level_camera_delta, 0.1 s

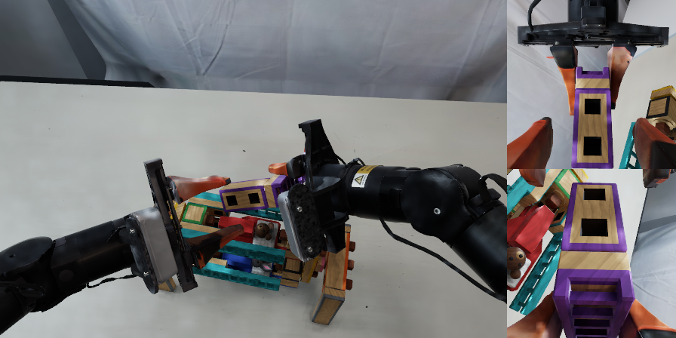R 40 458 280, -61 65 46, -24 -70 67, 31. L -35 441 236, 90 12 43, 23 71 -66, 56. Camera 758, 0 83 55, 100 0 0

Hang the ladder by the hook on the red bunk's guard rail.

R500500500500500500469 L507501502500500500501
